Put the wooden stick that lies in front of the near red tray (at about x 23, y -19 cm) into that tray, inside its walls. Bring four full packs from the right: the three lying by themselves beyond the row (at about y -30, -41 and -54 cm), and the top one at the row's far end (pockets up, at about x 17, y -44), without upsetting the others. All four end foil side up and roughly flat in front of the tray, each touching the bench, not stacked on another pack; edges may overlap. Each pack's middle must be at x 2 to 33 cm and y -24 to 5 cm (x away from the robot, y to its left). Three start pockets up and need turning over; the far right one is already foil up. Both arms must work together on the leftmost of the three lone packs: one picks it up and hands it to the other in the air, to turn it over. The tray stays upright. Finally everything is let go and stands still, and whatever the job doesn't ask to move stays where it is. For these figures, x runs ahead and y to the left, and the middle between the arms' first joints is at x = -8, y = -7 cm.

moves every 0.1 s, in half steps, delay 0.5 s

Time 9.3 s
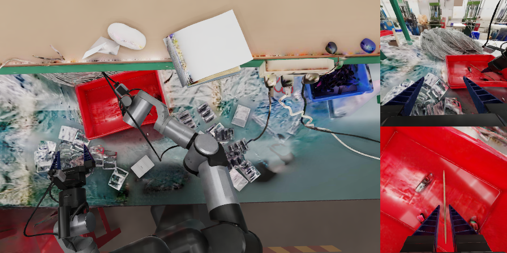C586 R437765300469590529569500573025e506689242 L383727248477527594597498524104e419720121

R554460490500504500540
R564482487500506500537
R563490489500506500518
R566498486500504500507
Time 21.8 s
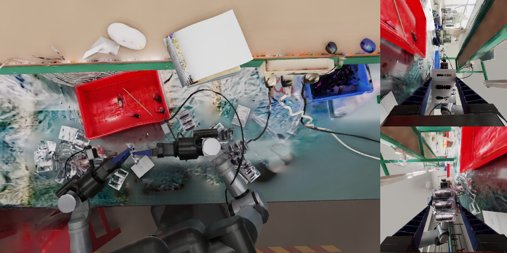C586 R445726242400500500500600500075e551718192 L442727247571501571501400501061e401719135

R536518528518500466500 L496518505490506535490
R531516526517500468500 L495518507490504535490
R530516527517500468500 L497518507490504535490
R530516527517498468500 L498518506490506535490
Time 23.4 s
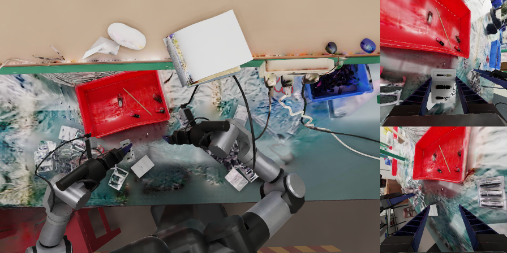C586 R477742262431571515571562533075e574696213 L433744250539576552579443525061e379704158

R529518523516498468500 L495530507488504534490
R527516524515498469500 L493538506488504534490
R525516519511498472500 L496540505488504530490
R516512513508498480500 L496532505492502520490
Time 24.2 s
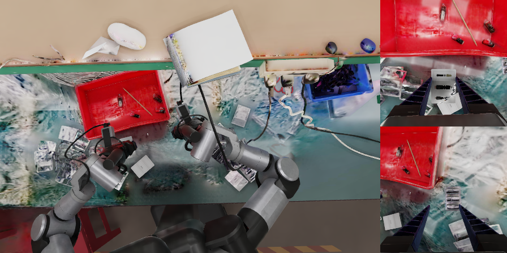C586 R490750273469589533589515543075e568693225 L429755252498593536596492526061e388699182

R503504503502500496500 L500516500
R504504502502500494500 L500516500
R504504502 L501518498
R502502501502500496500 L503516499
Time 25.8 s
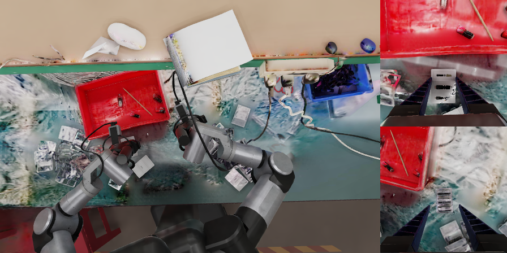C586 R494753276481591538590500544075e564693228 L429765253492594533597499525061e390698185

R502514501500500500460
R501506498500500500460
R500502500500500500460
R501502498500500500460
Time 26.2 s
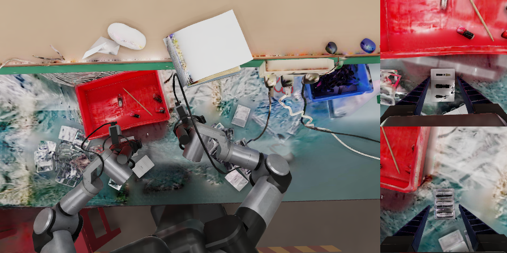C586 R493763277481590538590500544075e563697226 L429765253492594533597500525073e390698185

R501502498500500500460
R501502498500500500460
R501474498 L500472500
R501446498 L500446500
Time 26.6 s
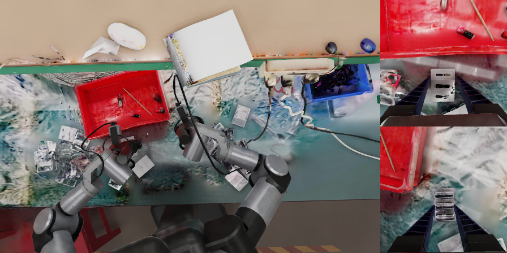C586 R494765277481590538590500544049e563698225 L428765253492594533597500525073e390698185

R499432508 L502432505
R499436508 L498438504e483462519
R500462506 L498464504e486470514
R500484506 L497486503
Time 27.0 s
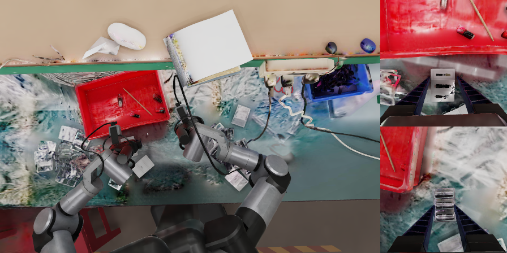C586 R494765277481590538590500544049e563698225 L429765253492594533597500525073e390698185

R501496503
R501498503
hold
R501498503
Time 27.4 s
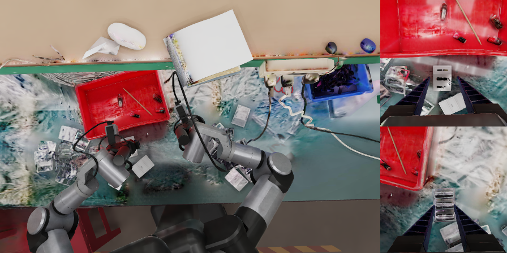C586 R494754276481591538590500544049e564694228 L429753253492594533597500525073e388693188

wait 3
R490474487495500511490 L500494496504498491515
R478448474490500520490 L499490491508498482515
R485460483494500515490 L498492495505498487509
R482464482492500518490 L503490493505498483500
R471456466487500527490 L506484492509498473500
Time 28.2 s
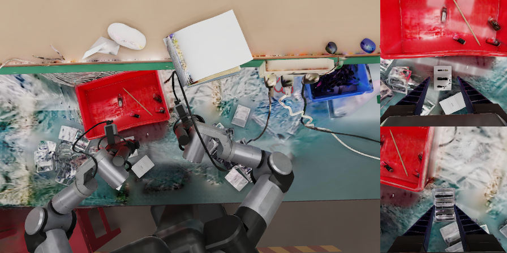C586 R494753276481591538590500544049e564693228 L429752253492594533597500525073e387692188

R478462480492500520490 L497488492508498480500e465500459
R473474480491500522490 L500488489509498478500e467500454
R464474472485500531490 L503484488510496472500
R458478470484502534490 L497482486511496468500
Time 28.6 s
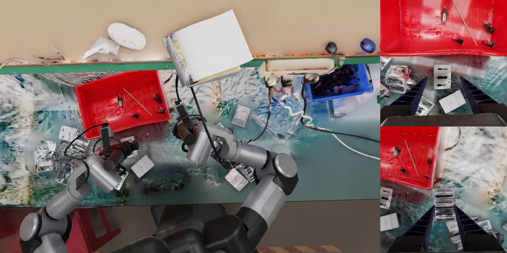C586 R491746274473590534589510544049e566691228 L428751252498593536596492526088e383692184

R459484474484502534490 L499478487514496467500
R457488473484502534490 L496480483511494468500
R458490476484502534490 L498480484511496468500
R459490474484500534490 L497480486511496468500
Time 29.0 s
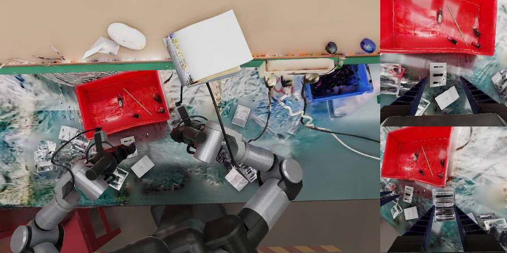C586 R484739267456586525585531542049e570691224 L429748250516589542592472526088e376693174

R460492477484502534490 L496482488511494468500
R458492476482502534490 L496482488513494469500
R459492474482502534490 L495482485511496468500
R458490476484502534490 L493482486511496468500
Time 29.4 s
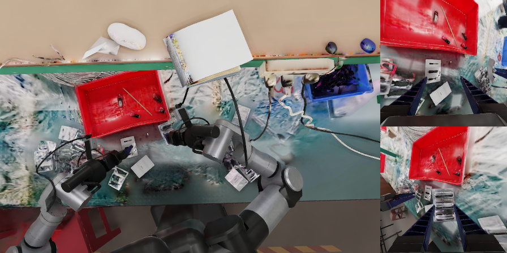C586 R476735262438576517576553537049e571695218 L430744247533581549583451525088e370694161

R458490476482502534490 L489484489511492468500e519520443
R460490477482502534490 L492486488509492467500e526528448
R459492474482502534490 L496484490509494467500
R459494474482502534490 L494484493511494468500
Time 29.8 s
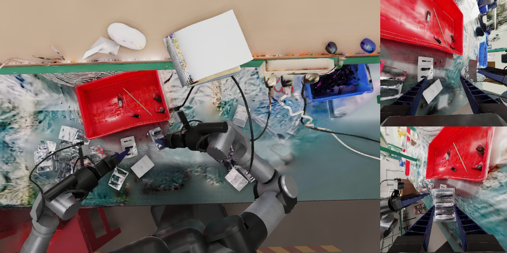C586 R467733256421560509560574530049e570701211 L431740244550566556569431521088e368695146

R457492473482502534490 L494484493511494468500
R457494473482502534490 L497486492509494467500
R457492473482500534490 L498484495509494467500
R466496477484500528490 L503484497509494467500
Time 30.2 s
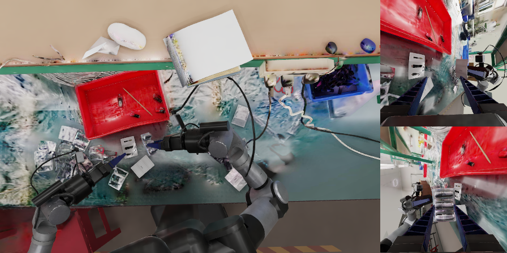C586 R457729251407537503536591519049e564709203 L431735240564545563547413515088e372699134

R473498482486500522490 L506484500509494467500
R485500489491500511490 L519490517508494475500
R493502495 L525496528505496483500
L530494527503498488500
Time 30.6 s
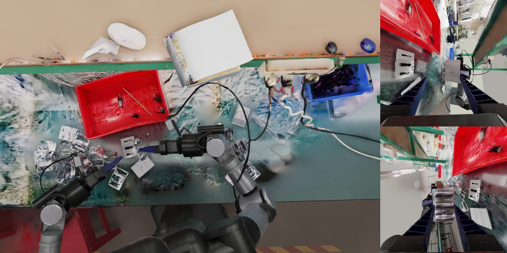C586 R449727246401513500513599507049e555716195 L432730239570523567525403508088e380705129

L520498519503498493500
L515500517
L513502516
Re511496505 L513502516
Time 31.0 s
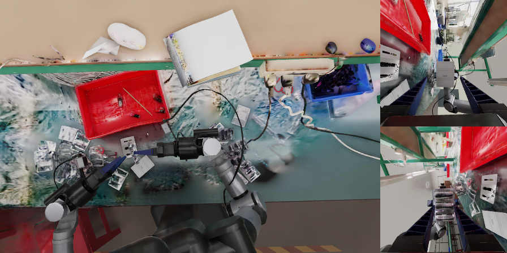C586 R444726243400500500500600500049e549719192 L435727240571505570505400502088e389712128

Re513494505 L512504514
L510502513
L510502513
L510502513
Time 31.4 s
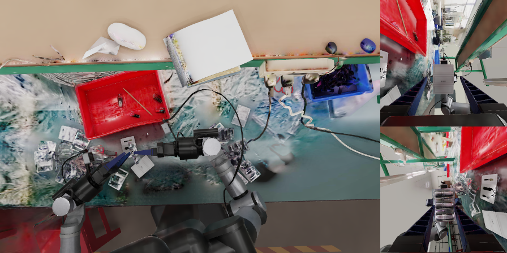C586 R444726243400500500500600500049e549719192 L439726243571500571500400500088e392715131

L507502509
L502502505498500499460
L499504502498500499460
L499504502500498500460
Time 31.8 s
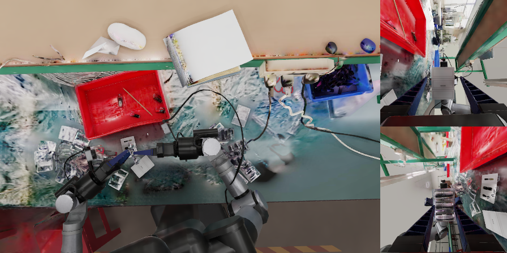C586 R444726242400500500500600499049e550718193 L441726246571500571500400500088e393716134

L500502500500498500460
L500500500500500500460
L500500500500500500460
hold
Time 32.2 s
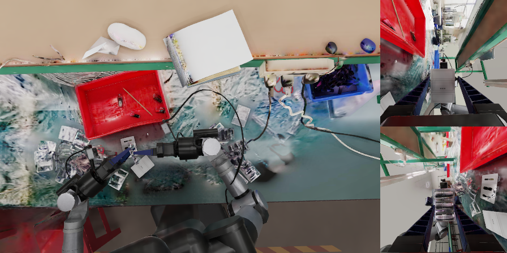C586 R444726243400500500500600499049e550718193 L443726248571500570500400500068e393716135

hold
hold
hold
R500500500500500500529
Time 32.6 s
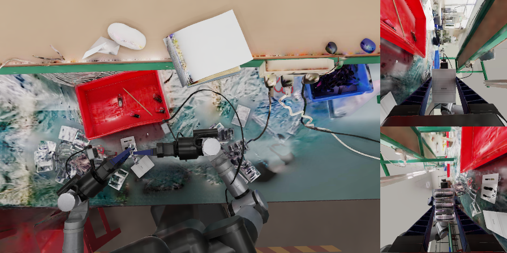C586 R444726243400500500500600499049e550718193 L443726248571500571500400500061e394716135

R500500500500500500529
R500498500500500500525
R500498500500500500506
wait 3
R530500500500502500500 L497504492501504507490
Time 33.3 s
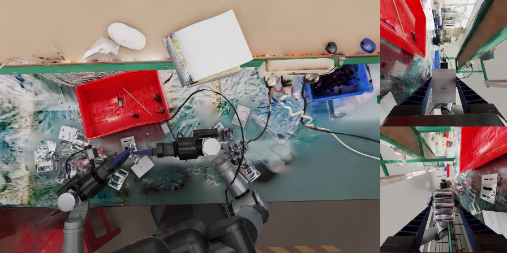C586 R444726243400500500500600500074e551718193 L443726248571500571500400500061e394716135

R560500501499504497500 L496508483502508512490
R555504503 L495506487502506512490
R552506506489510489500 L508508492503510519490
R563512511482518482500 L520514493506516526490
R544508508490512487500 L517508496504512517490
R536506506490512487500 L518510494503512519490
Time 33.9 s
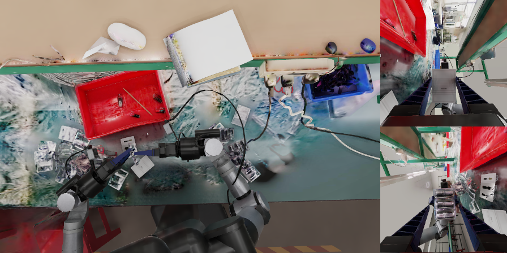C586 R448726242400500501500600499077e553717191 L443727246572502569502400500061e393716135

R545512512482518482500 L523518492504516528490
R553514513479522476500 L526516494507518531490
R551512512481522477500 L526516494507518531490
R552510511481520477500 L527516492507518531490
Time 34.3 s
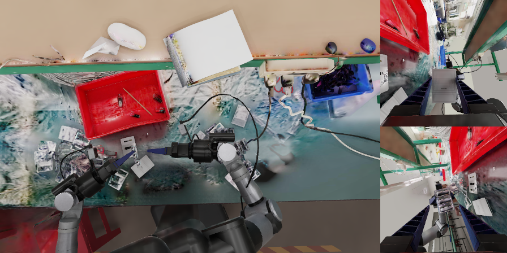C586 R459728244401509508508599491077e562713186 L445729245576510564515401497061e388713137

R554512511481520477500 L527514492507518531490
R552512511481520477500e535462489 L527516492505520530490
R552512511481520477500e532464491 L526516494507520531490
R551510512481520477500 L525516493507518531490
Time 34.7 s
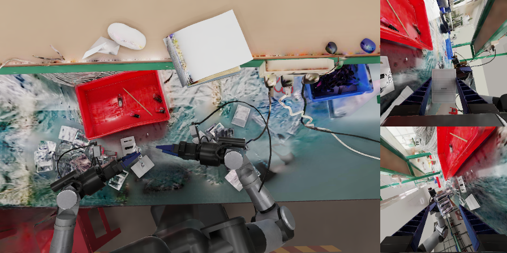C586 R468731246405525519520595475077e570707182 L449733243580523556533406491061e384711141

R553512513481522477500 L527516492505518530490
R551512512481520479500 L527516492505520530490
R552512511479520478500 L527516492507520531490
R554512511479520476500 L527516492507520531490
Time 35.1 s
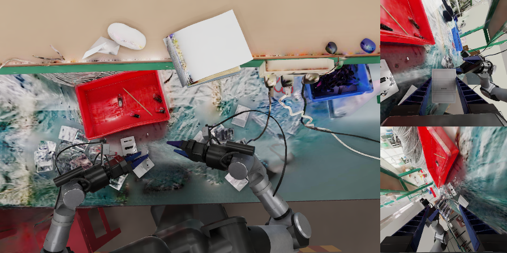C586 R478733249413541527529587459077e578699179 L454736242580536548549415483061e380707147

R552512511481520477500 L530516491507520531490
R553512513481520477500 L526516494507520531490
R553510513481520477500 L527514492505520530490
R552510515481520477500 L527514492505518530490e528496553
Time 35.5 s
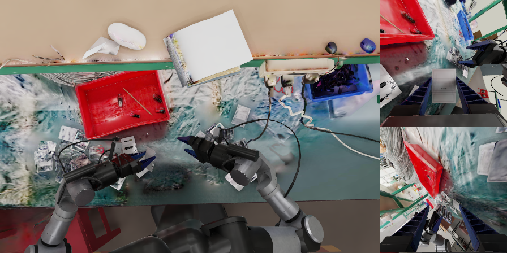C586 R490737252428561532534572439077e584691181 L459740241575554539566430471061e378704157

R550512514479520476500 L529516493507518531490e532498552
R552512515479520476500 L529516493505520530490
R552512515481520477500 L526516494505520530490
R553514513479520476500 L523518497507518531490
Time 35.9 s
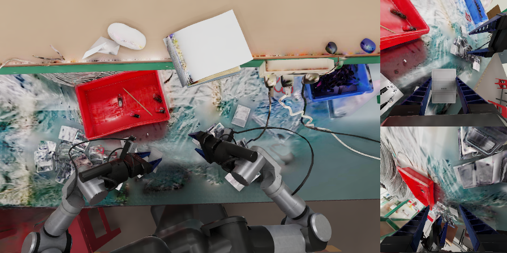C586 R501740254444577531533555423077e587687185 L465744239565569532575448459061e380701168

R553514513479520476500 L524520495507518531490
R553512513479520476500 L525524493505518530490
R554512511479520476500 L522526494504518532490
R549512512481520479500 L519536495505516530490
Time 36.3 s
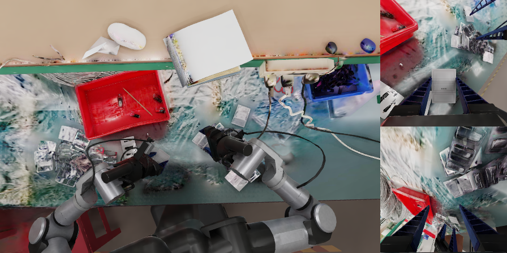C586 R512742256463589525528537411077e589683195 L470747237553581527578467447061e386700179

R541510511483516482500 L516538498505514524490
R533508509486512486500 L510536496502510520490
R524506505489510489500 L503530499502506512490
R516504502494506493500 L499526502
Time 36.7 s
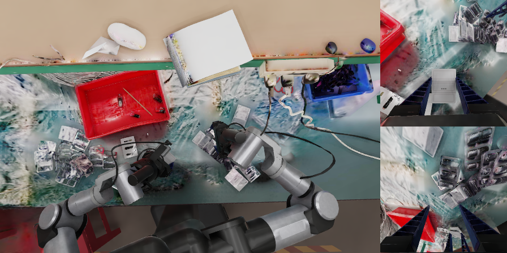C586 R523745258482597515519518403077e588678205 L476751236537590524575486436061e395698189

R510502502495504496500 L495524502
R510502502495504496500 L496520500
R510502502497504497500 L496518500
R508502501497504497500 L497518501e496492505
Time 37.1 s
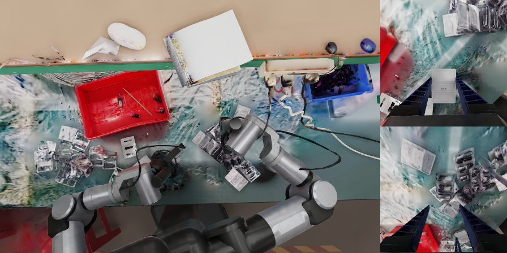C586 R531747260495600505509506401077e586676212 L479758235525594524570499429061e404697195

R508502501495504496500 L497518501e497490507
R506502500e500484511 L492514503
R504500500e502484505 L493508501
L493504501
